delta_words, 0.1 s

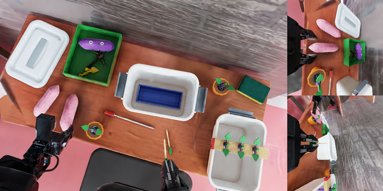R 76 919 -63, -22 14 97, 95 25 18, 9. L -288 1006 62, 14 81 56, 97 1 -24, 53. Camera 1049, 0 99 17, 100 0 0

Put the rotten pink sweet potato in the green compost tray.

R right 0 tipaway 0 close 9 L right 4 down 21 away 8 tipaway 0 close 3
